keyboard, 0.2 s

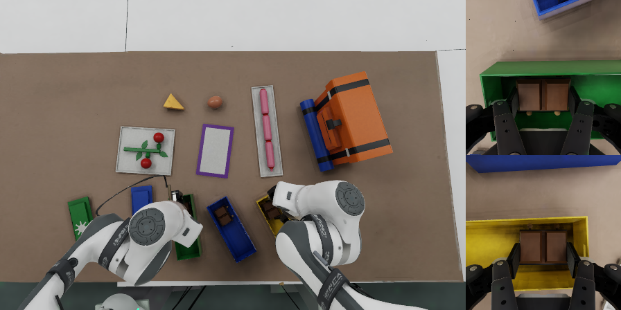R 124 841 -71, -33 93 -16, -44 0 90, 58. L -170 847 -82, 0 100 -2, 17 -2 -99, 58. Camera 870, -1 99 12, 100 1 0

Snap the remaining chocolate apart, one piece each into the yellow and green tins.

R> s1 x40 L> x40
